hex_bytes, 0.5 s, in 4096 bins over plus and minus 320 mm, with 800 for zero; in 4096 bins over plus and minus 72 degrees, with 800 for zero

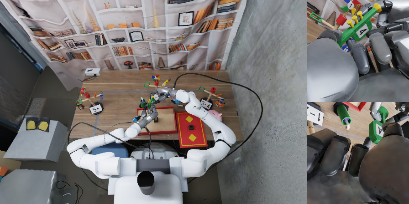R -21 1100 602, -55 78 -30, 21 -22 -95, 32, tips -38 -143 234, -37 -184 233, -9 -140 134, 11 -142 126, 27 -153 114. L -54 1133 586, -12 -4 99, 99 8 12, 14, tips -36 157 224, -37 179 225, -13 148 138, 9 151 137, 24 157 120. Camera 1416, -2 88 47, 100 2 0

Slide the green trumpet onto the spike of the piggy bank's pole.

7EF7FC82D8067FC809DB381A7CD7F08118387EE800800800800800800800800800800800800800800800FFF800800800800800800800800800800800800800800800
